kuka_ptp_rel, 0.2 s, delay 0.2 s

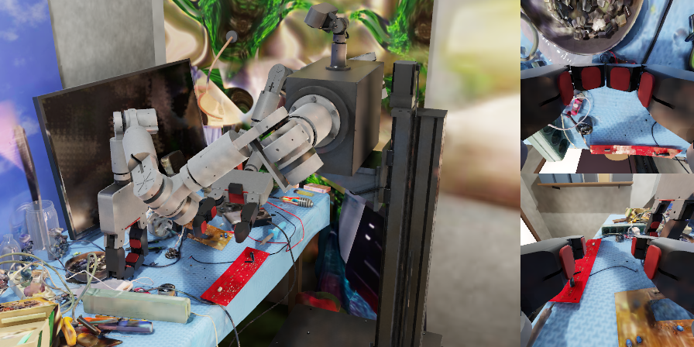R joints -20 78 128 70 -127 -47 16, 298 135 94, -7 96 -27, 100 7 0, 106. L joints -141 -80 143 -80 -45 106 -54, 492 312 -3, 0 0 -100, 0 -100 0, 0. Camera -420 1593 866, 35 -87 -34, -93 -37 0

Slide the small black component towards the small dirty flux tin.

R: GRIP(105.9)
L: PTP_REL {A1 0.10, A2 -0.03, A3 0.05, A4 0.03, A5 0.08, A6 -0.11, A7 -0.01}
